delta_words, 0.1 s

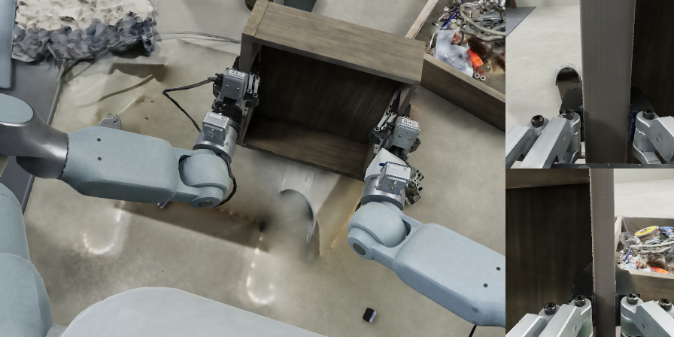R 297 902 415, 29 19 94, 96 0 -29, 12. L -4 901 507, 28 18 94, 96 1 -29, 24. Camera 1182, 0 96 28, 100 0 0

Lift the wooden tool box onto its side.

R right 3 down 4 away 12 tipaway 9 tipright 3 close 12 L right 3 down 5 away 9 tipaway 9 tipright 3 close 24
